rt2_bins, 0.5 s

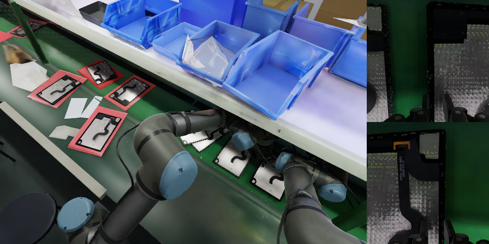R 673 -269 31, 0 23 -97, 1 -97 -23, 22. L 670 -129 34, 0 -23 -97, 1 -97 23, 20. Camera 51 -115 975, 50 37 -78, 59 -80 0

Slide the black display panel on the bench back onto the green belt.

0 128 128 120 128 128 128 194 128 128 120 128 128 128 197
